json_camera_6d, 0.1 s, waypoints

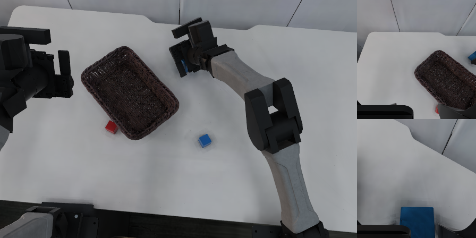R 38 -183 985, -35 -25 90, 86 -48 20, 74. L -296 -87 695, 2 -43 90, 100 6 1, 74. Camera 877, 2 -35 -94
{"right": {"position": [0.038, -0.183, 0.985], "rotation": [-0.379, -0.842, -0.384, 0.856, -0.476, 0.201], "gripper": 0.074}, "left": {"position": [-0.296, -0.087, 0.695], "rotation": [0.060, -0.902, -0.427, 0.998, 0.062, 0.009], "gripper": 0.074}}

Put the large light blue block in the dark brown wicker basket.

{"right": {"position": [0.034, -0.194, 0.983], "rotation": [-0.356, -0.834, -0.421, 0.864, -0.465, 0.191], "gripper": 0.073}, "left": {"position": [-0.296, -0.087, 0.695], "rotation": [0.060, -0.903, -0.426, 0.998, 0.062, 0.009], "gripper": 0.074}}
